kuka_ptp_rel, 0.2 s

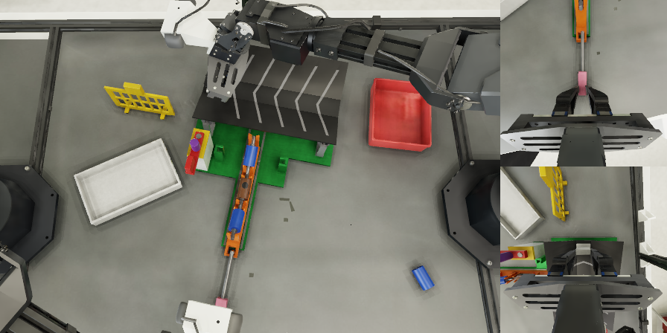R joints -27 39 -24 5 58 -17, 253 61 77, 7 33 -94, 98 -21 0, 32. L joints -38 35 -6 28 76 -126, -191 60 26, 49 -11 -87, -21 -98 1, 20. Camera -146 -1 780, 30 0 -95, -1 -100 0

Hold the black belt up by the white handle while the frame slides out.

R: PTP_REL {A1 -0.01, A2 -0.13, A3 0.30, A4 0.02, A5 -0.16, A6 -0.03}
R: GRIP(0.0)
L: PTP_REL {A1 -0.05, A2 -0.10, A3 0.19, A4 -0.01, A5 -0.06, A6 -0.08}
L: GRIP(0.0)
